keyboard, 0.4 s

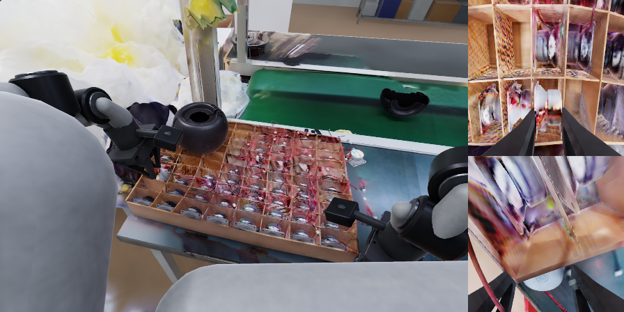R 243 436 146, 0 100 -1, 65 1 76, 49. L -183 391 333, 25 97 -5, -21 0 -98, 22. Base. Camera 459, -1 72 70, 100 1 0

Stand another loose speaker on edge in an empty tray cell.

L> r1 w2 x13
